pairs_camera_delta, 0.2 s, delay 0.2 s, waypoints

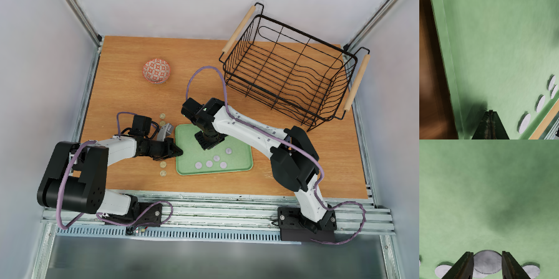R 8 13 814, 2 34 94, 84 -52 17, 23. L -113 49 833, 73 16 67, 69 -26 -68, 0. Camera 823, 1 -31 -95

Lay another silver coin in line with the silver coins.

R: position x=+139 y=-14 z=-12 rotation rx=+1.0 ry=-0.9 rz=+0.6 grip=-7 | L: position x=-5 y=+6 z=+7 rotation rx=-1.5 ry=-2.5 rz=+0.7
